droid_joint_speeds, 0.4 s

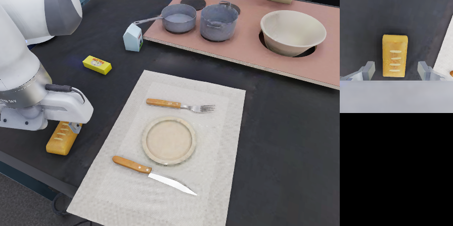R joints -23 21 -15 -138 15 157 68, 377 -314 60, 0 1 -100, 96 27 0, 75. Camera 727 -454 481, -25 53 -81, 92 40 -2

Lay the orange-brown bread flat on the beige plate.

[0.00, 0.00, -0.01, -0.01, 0.03, 0.00, 0.04, 0.06]
